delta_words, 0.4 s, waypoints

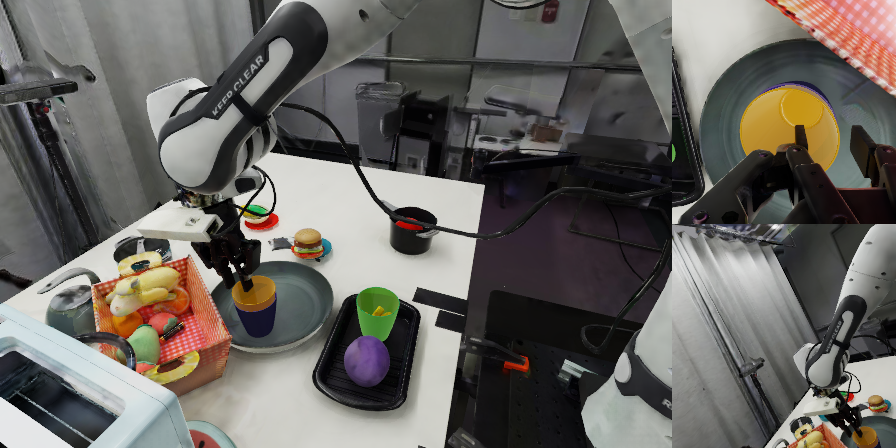R -177 453 536, 16 98 -8, -90 18 39, 38. Camera 563, 0 52 85, 100 0 0

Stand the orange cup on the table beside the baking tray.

R left 6 down 6 away 3 tipaway 1 tipleft 1 close 1
